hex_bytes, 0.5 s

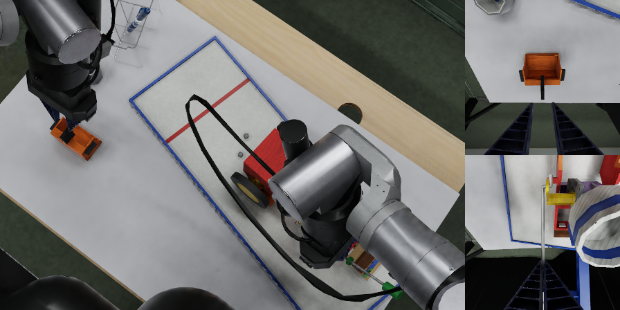R 173 1053 99, 16 96 -24, 68 7 73, 4. L -286 1075 326, -15 97 -21, 83 0 -56, 29. Camera 1197, 0 97 24, 100 0 0

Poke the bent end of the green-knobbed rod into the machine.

84A7FE8147A47EE800FFF800800800800800800B69
